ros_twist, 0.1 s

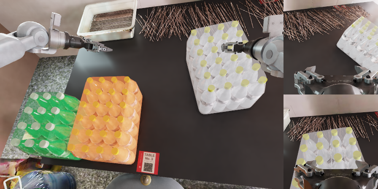R 670 -417 273, 71 15 -68, 10 -99 -12, 101. L 669 124 309, 35 -66 -67, -64 -69 34, 101. Camera 154 -211 858, 43 23 -87, 11 -97 -21

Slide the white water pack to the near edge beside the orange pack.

right_twist: {linear: {x: 0.143, y: -0.074, z: -0.005}, angular: {x: 0.41, y: 0.12, z: -0.11}}
right_gripper: {position: 0.101}
left_twist: {linear: {x: 0.000, y: 0.000, z: 0.000}, angular: {x: 0.00, y: 0.00, z: 0.00}}
left_gripper: {position: 0.101}
